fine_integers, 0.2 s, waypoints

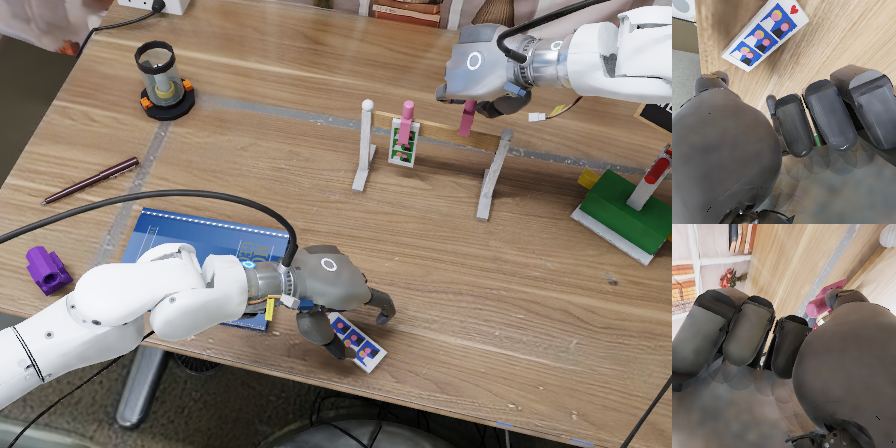R 658 1 216, 50 -9 -86, -32 -94 -9, 14, tips -40 -153 232, -38 -173 231, -11 -138 135, 9 -142 131, 21 -151 119. L 362 93 66, -12 -22 -97, 88 -47 -1, 51, tips -59 141 231, -57 201 230, -18 148 133, 0 151 127, 13 162 117. Camera 28 57 903, 51 11 -86, 20 -98 0
65810,129,21566,-29769,5344,-8335,1364,-3969,-15294,23200,-3815,-17291,23107,-1136,-13846,13533,929,-14154,13110,2116,-15094,11892,36223,9309,6621,25644,15481,-3374,5075,-5902,14142,23057,-5713,20110,23027,-1807,14761,13278,-39,15073,12708,1317,16193,11716

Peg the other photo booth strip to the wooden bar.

65839,121,21577,-29737,5364,-8345,0,-3967,-15291,23202,-3814,-17291,23107,-1130,-13834,13549,931,-14151,13115,2116,-15094,11892,36031,9010,5581,25635,15476,-3427,5401,-5900,14148,23057,-5708,20100,23026,-1800,14752,13292,-39,15073,12707,1312,16203,11709
